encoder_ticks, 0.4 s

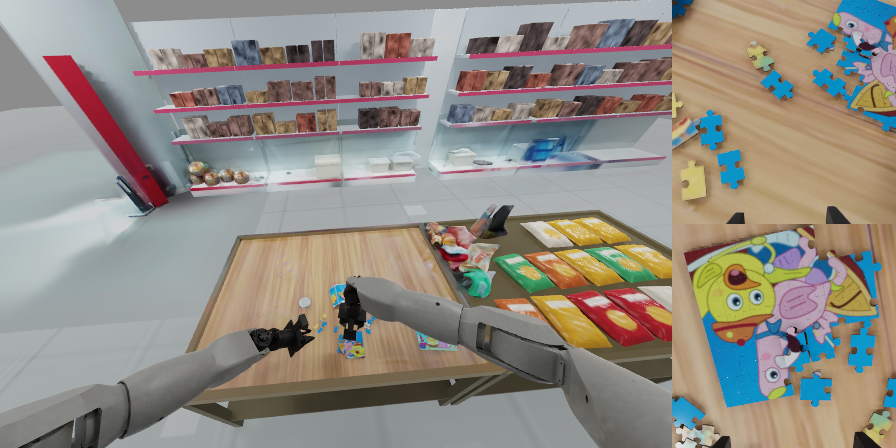R joints -46 -21 80 72 35 26 74, 512 13 102, -17 4 -98, 22 98 0, 44. L joints 40 55 -89 -85 45 -3 18, 493 179 90, 32 -70 -64, -91 -42 1, 29. Torso joints -208. Base. Camera 154 60 926, 77 -1 -64, -4 -100 -4
1520,1810,2957,2864,2450,2343,2893,44,2506,2675,1034,1084,2556,2012,2257,29,-208,0,0,2048

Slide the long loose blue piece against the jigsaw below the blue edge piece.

done
